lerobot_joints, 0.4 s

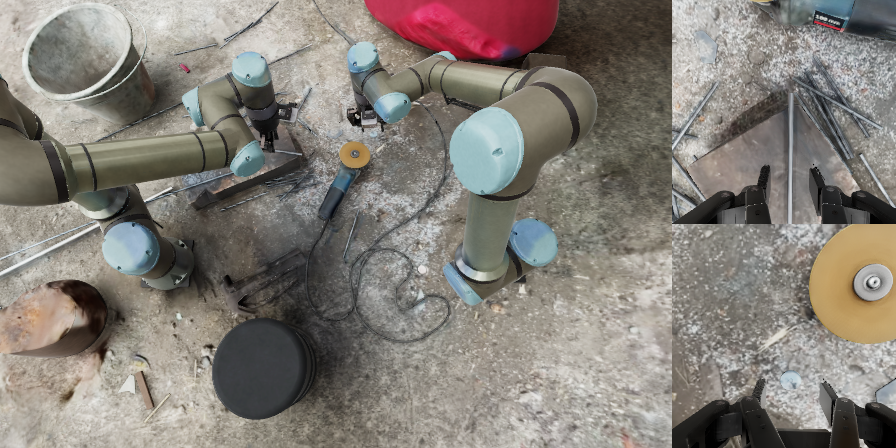R joints 119 -68 109 -126 -97 30, 417 -131 32, -2 -15 -99, 0 99 -15, 55. L joints 30 -89 122 -122 -91 -140, 328 167 104, -3 1 -100, -99 16 3, 39. Camera -207 -18 1082, 28 0 -96, -1 -100 -1
{"right_j1.pos": 118.9, "right_j2.pos": -67.7, "right_j3.pos": 108.7, "right_j4.pos": -126.2, "right_j5.pos": -97.3, "right_j6.pos": 29.8, "right_grip.pos": 62, "left_j1.pos": 29.9, "left_j2.pos": -88.7, "left_j3.pos": 121.7, "left_j4.pos": -122.2, "left_j5.pos": -90.8, "left_j6.pos": -139.9, "left_grip.pos": 44}

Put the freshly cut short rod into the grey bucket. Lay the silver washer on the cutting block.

{"right_j1.pos": 118.5, "right_j2.pos": -65.3, "right_j3.pos": 110.1, "right_j4.pos": -129.5, "right_j5.pos": -97.3, "right_j6.pos": 29.4, "right_grip.pos": 63, "left_j1.pos": 29.0, "left_j2.pos": -85.6, "left_j3.pos": 123.7, "left_j4.pos": -127.2, "left_j5.pos": -90.9, "left_j6.pos": -140.8, "left_grip.pos": 44}
